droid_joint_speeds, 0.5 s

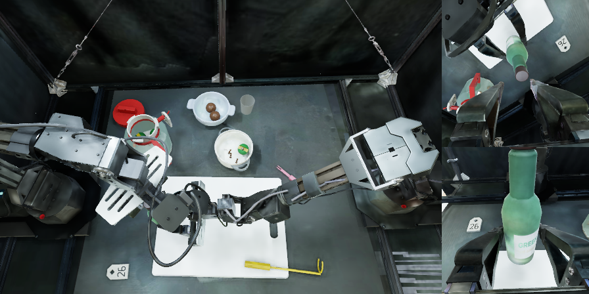R joints 9 31 13 22 -34 -16, -66 159 117, 3 98 -21, 100 -3 0, 47. L joints -13 -8 6 1 92 25, -56 167 247, 1 1 -100, -78 62 0, 37. Camera -223 11 811, 44 0 -90, -3 -100 -1

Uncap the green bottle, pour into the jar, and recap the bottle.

[0.02, -0.29, 0.49, 0.06, -0.12, 0.01, 0.99, 0.10, -0.15, 0.07, -0.01, -0.07, -0.31, 0.42]
